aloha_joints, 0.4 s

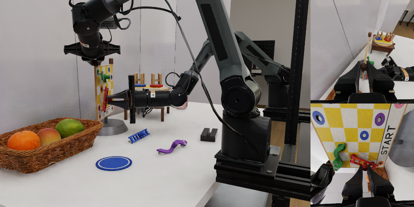R joints 48 146 -87 21 -56 73, 467 126 123, 85 52 -1, 2 -6 -100, 12. L joints 3 114 -86 -69 53 97, 496 162 252, 48 -72 -50, -83 -55 0, 16. Camera -123 877 282, 48 -86 -18, -87 -49 0
[0.050, 1.992, -1.506, -1.202, 0.922, 1.691, 0.16, 0.830, 2.548, -1.526, 0.363, -0.973, 1.280, 0.12]

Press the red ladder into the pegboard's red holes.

[0.050, 1.992, -1.506, -1.202, 0.922, 1.691, 0.00, 0.831, 2.544, -1.528, 0.364, -0.974, 1.283, 0.00]
